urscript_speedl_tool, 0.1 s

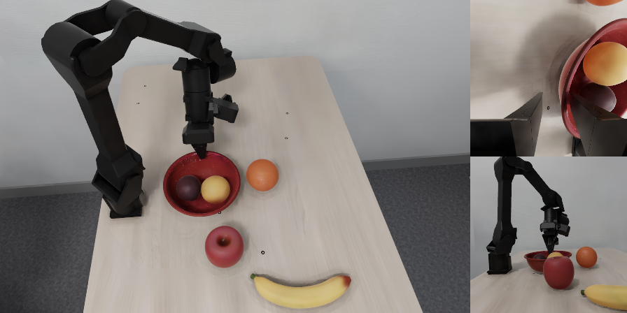R -76 584 449, 3 90 -44, 6 -44 -90, 29. Camera 633, 0 80 60, 100 0 0

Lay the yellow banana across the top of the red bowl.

speedl(in_tool([0.000, 0.001, -0.055, 0.00, 0.00, 0.00]), a=5)
rq_move(169)
